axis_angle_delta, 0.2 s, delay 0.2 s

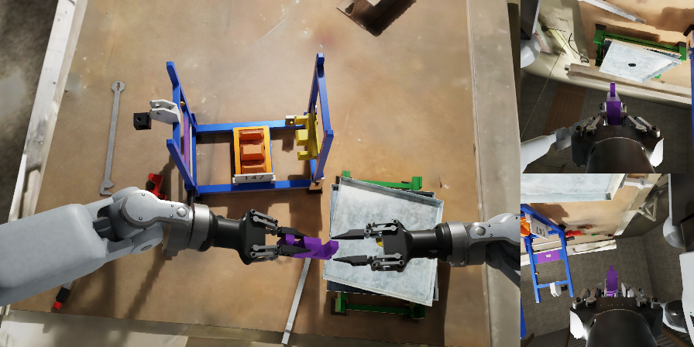R 328 -72 257, -11 98 -15, -98 -9 18, 38. L 325 -7 284, 2 -93 -36, 98 9 -18, 22. Camera 156 56 1149, 32 3 -95, 8 -100 0

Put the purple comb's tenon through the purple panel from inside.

right position: -0.4 1.2 -0.4; rotation: 0.02 0.94 0.34 0.4; gripper: 3.8
left gripper: 0.0
